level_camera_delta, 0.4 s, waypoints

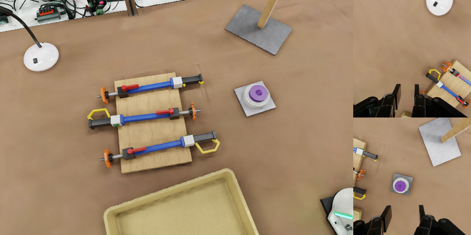R 321 337 466, -2 100 -3, 83 3 55, 48. L -500 378 260, 17 98 2, 66 -13 74, 26. Camera 778, 0 93 36, 100 0 0

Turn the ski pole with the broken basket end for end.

R410566462500474497501 L583581497488453488500
